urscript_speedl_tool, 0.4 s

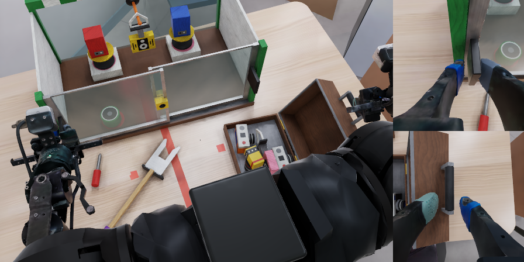R 336 604 396, -13 84 52, 97 1 23, 27. L -278 652 358, -23 50 83, 96 -1 27, 14. Camera 787, 0 88 48, 100 0 0

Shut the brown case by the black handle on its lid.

speedl(in_tool([-0.018, -0.006, 0.073, 0.01, -0.01, -0.02]), a=5) # right
rq_move(185) # right
speedl(in_tool([0.006, -0.002, -0.026, -0.01, 0.01, -0.01]), a=5) # left
rq_move(162) # left
